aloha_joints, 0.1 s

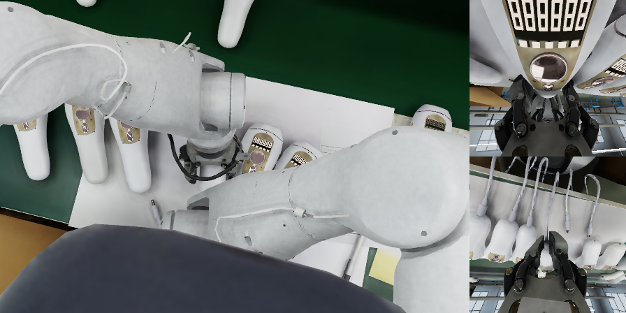R joints 14 -104 -47 -105 -72 -41 25, 214 40 50, 12 2 -99, -22 98 0, 9. L joints -15 -88 54 -84 -99 35 -21, 302 58 48, -25 -5 -97, 22 -98 -1, 55. Camera 190 -10 974, 16 4 -99, 24 -97 0
[-0.256, -1.542, 0.951, -1.472, -1.722, 0.609, -0.369, 0.46, 0.250, -1.820, -0.822, -1.836, -1.264, -0.718, 0.445, 0.07]

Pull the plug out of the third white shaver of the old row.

[-0.257, -1.542, 0.952, -1.473, -1.722, 0.608, -0.364, 0.33, 0.244, -1.822, -0.818, -1.855, -1.247, -0.716, 0.465, 0.00]
